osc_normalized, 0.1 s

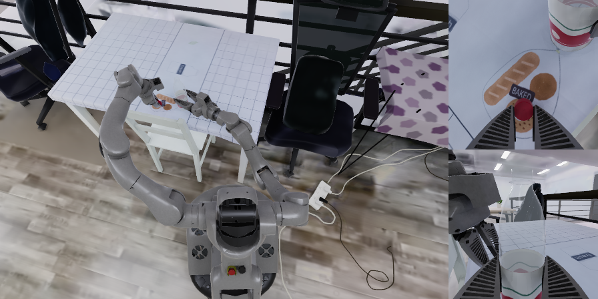R 639 260 101, 61 78 -13, 79 -62 1, 66. L 653 400 32, 34 -8 -94, -87 -40 -28, 28. Camera -194 39 1053, 47 0 -88, -2 -100 -1

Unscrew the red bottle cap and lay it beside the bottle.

[0.000, 0.004, -0.007, 0.000, 0.000, 0.000, 0.57, 0.001, 0.000, 0.006, 0.000, 0.000, 0.000, 0.99]
